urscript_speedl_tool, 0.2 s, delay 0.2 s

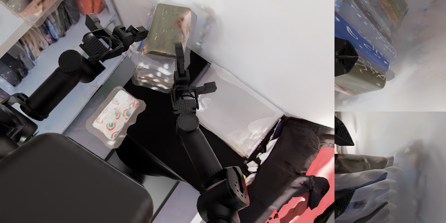R 41 748 393, -12 8 99, 0 100 -8, 76. L -87 748 466, 60 57 56, 42 -82 38, 0. Camera 1044, 0 98 18, 100 0 0

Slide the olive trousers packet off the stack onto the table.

speedl(in_tool([0.001, -0.012, -0.021, 0.00, 0.01, -0.01]), a=5) # right
rq_move(169) # right
speedl(in_tool([-0.001, -0.005, 0.004, 0.00, 0.00, 0.00]), a=5) # left
rq_move(255) # left
